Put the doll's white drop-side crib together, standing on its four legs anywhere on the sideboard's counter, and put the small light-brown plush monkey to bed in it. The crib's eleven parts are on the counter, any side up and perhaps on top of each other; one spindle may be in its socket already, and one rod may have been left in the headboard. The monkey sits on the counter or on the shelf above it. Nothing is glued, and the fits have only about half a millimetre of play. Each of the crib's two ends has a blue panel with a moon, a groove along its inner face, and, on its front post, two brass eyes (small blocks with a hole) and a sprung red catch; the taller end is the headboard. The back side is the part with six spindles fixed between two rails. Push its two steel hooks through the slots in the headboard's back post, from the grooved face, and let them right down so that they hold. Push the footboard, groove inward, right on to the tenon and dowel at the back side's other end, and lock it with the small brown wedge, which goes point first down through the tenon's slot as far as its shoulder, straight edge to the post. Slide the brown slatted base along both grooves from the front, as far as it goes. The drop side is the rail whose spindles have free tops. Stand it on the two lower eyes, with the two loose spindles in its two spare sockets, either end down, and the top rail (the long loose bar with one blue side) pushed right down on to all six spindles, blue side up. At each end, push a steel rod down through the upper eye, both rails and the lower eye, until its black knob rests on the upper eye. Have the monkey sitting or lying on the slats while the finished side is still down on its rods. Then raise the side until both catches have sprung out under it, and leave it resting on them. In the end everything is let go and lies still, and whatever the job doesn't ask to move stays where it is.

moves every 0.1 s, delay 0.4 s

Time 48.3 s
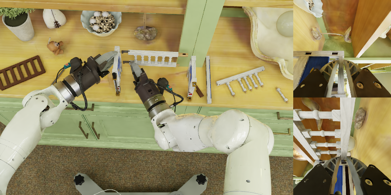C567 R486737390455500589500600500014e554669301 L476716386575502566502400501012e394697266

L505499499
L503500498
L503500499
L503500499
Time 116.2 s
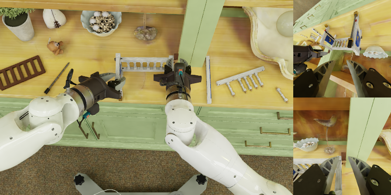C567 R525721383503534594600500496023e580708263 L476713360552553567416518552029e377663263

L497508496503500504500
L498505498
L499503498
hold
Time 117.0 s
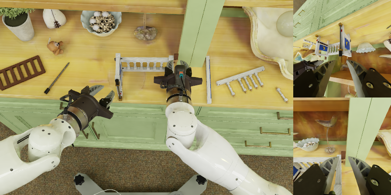C567 R525720382503534594600500496023e581708262 L469719355544550574414499552029e375664256

L508509511
L507509508
L507508510
L507507510
L505506508
L503504505
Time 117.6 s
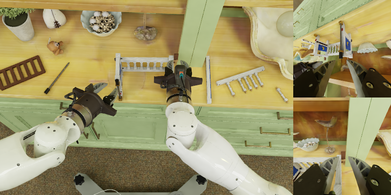C567 R525720382503534594600500496023e581708262 L472722359545549575414500552029e377666260

L502504504
L502504504
L502504505
L502503505
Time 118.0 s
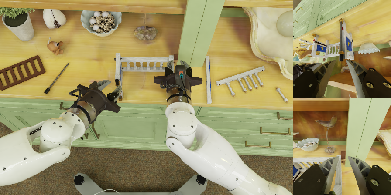C567 R525720382503534594600500496023e581708262 L474724362545549574415500552029e378667264

L502503505
L502504505
L502503503500501500471
L501502501500501500471
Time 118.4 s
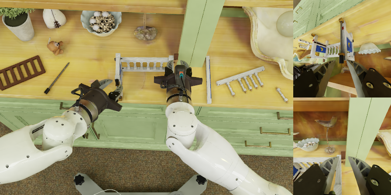C567 R525720382503534594600500496023e581708262 L475725364545549574415500552029e379668266

L500501500500500500485
L500501500500500500488
L500501500500500500488
L500501500500500500488
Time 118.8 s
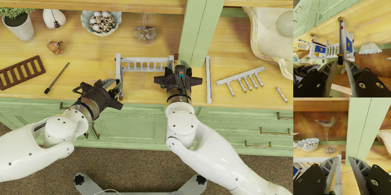C567 R525720382503534594600500496023e581708262 L476725365545549574415500552013e380668267

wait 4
L500497500
L500493500
L500490500
L499486501
L499475502
L499465502
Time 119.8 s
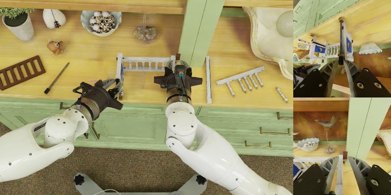C567 R525720382503534594600500496023e581708262 L476725365546549574415500553013e380668266

L499458503
L499458503
L499458503
L499458503
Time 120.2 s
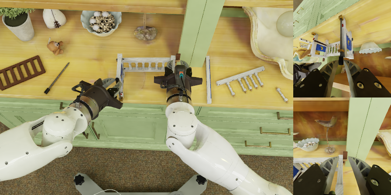C567 R525720382503534594600500496023e581708262 L476719364546550573415500553013e379666266

L499459503
L499459502
L499459502
L499458502
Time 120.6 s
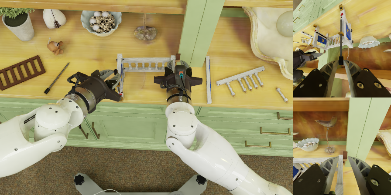C567 R525720382503534594600500496023e581708262 L476705365546550573415500553013e378662265

L500472502
L500486502
L500496500
L500496500
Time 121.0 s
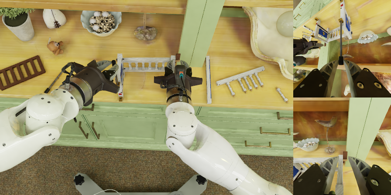C567 R525720382503534594600500496023e581708262 L476691365546550573415500553013e378659265

L500496500
L500496500
L500497500
L500498500
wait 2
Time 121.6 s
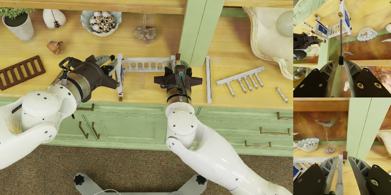C567 R525720382503534594600500496023e581708262 L476688365546549574415500552012e378658265

hold
hold
L494497497499498499490
L488494495498497498490
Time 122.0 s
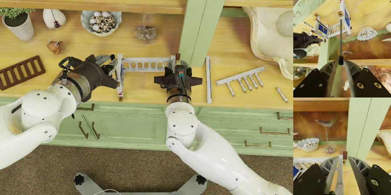C567 R525720382503534594600500496023e581708262 L476688365546549574415500552012e378657264

L481490498495493494490
L477489501493488491490
L472490504491484488490
L469493504489482486490
L466497506488481486490
L466501507488481486490
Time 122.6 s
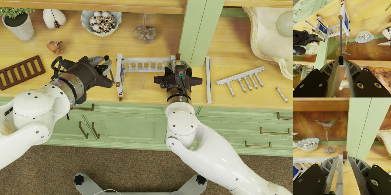C567 R525720382503534594600500496023e581708262 L469685364542551575410510543012e376656261

L466507507488480486490
L466511507488480486490
L467516507487481485490
L467520508487481485490
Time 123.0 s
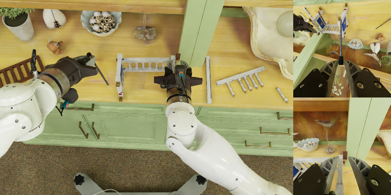C567 R525720382503534594600500496023e581708262 L457685365533557575407534515012e375656259

L467525508487480486490
L469528507487480486490
L471531506487481485490
L474534506487481485490
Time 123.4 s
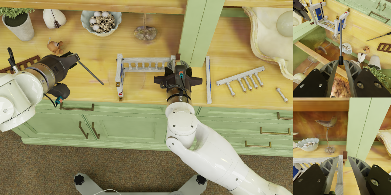C567 R525720382503534594600500496023e581708262 L444690368526565572417553482012e375656257

L475537506486481485490
L478539506486481486490
L479540506486480486490
L483541505486481486490
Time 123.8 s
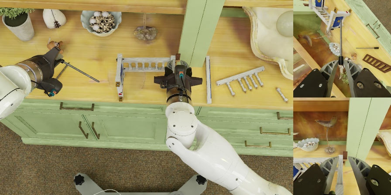C567 R525720382503534594600500496023e581708262 L432701371521572566440563450012e375657258

L486541505486482486490
L488542505486481485490
L492541505487481485490
L494541505487481486490
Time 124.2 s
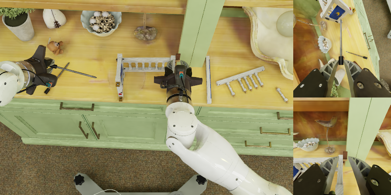C567 R525720382503534594600500496023e581708262 L424715373520580557471560426012e376660261

L498539504487481486490
L501537504487481485490
L506535503487481485490
L509534503487481485490
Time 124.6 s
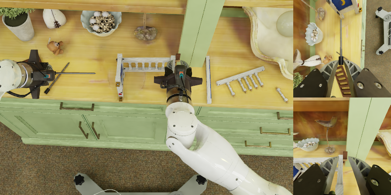C567 R525720382503534594600500496023e581708262 L420731375524585546505547412012e379664266

L516532502487482486490
L519531501487481486490
L521526500490485488490
L519524499492488491490
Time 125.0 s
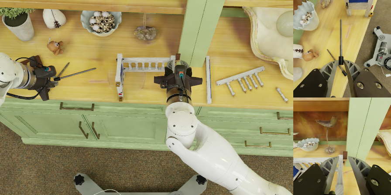C567 R525720382503534594600500496023e581708262 L422744376531587538538525411012e384670272

L512522499495493495490
L507522499497497497490
L501519500
L500516500
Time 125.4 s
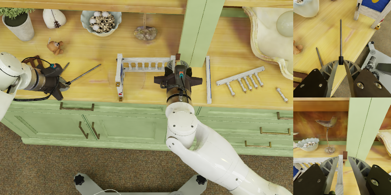C567 R525720382503534594600500496023e581708262 L429754376538587532560503420012e389675276

L500509500
L500505499
L500503499
L500503499
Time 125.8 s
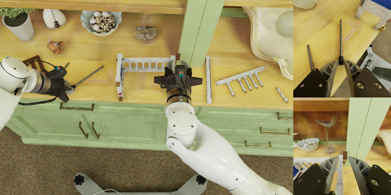C567 R525720382503534594600500496023e581708262 L430760376540586531562500422012e391678278

L500503499
L500503499
L500502499
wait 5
R500493500501495500476 L500501500500500501515
R500485500501491500476 L500501500500500501515
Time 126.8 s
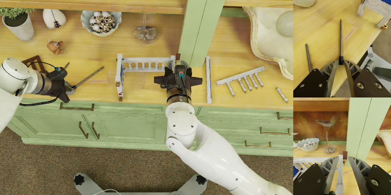C567 R525720382503534594600500496023e581708262 L430761376539586531562500422012e391679278

R504484500501486500488 L500501499500500500511
R505485499502481501500
R513497498503479500500 L496491499
R516510497502477500500 L493483496
R521529496501476499500 L490479491500498500500
